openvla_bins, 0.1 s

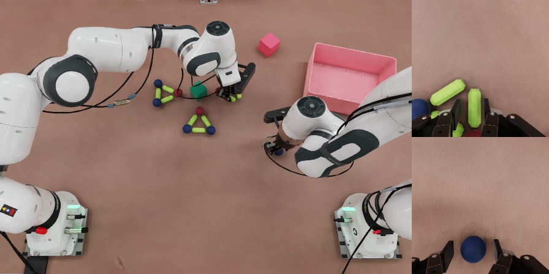R 272 50 1062, 0 36 93, 96 -25 9, 59. L 100 -167 1145, 19 45 87, -50 81 -31, 35. Camera 1032, 0 -36 -93

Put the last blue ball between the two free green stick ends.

128 128 128 128 128 128 51 124 125 121 128 128 128 99
